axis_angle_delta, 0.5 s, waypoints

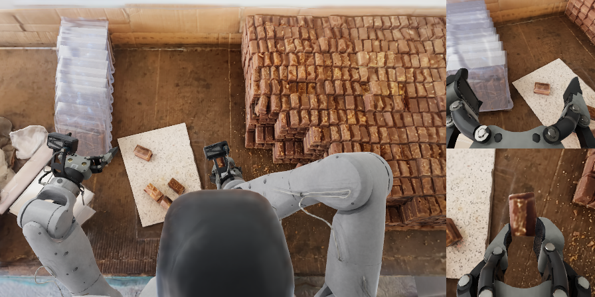R 435 -12 88, 70 23 -68, 31 -95 0, 31. L 460 341 227, 93 -26 -26, -27 -96 0, 121. Camera 66 -7 1112, 39 -1 -92, -1 -100 1

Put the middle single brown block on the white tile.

right position: 7.8 15.0 -0.4; rotation: 0.00 -0.01 1.00 32.7; gripper: 1.8
